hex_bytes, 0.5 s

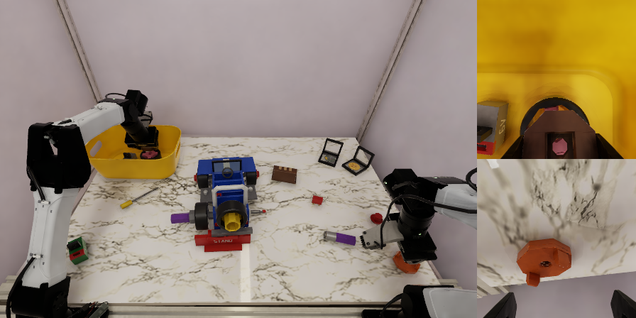R 453 583 328, 33 94 5, 7 -8 99, 76. L -340 552 722, 0 89 45, 100 -1 2, 58. Camera 647, 1 65 76, 100 -1 0

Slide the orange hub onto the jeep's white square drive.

80180380480B8017F72EF8028057FE800800800CFE
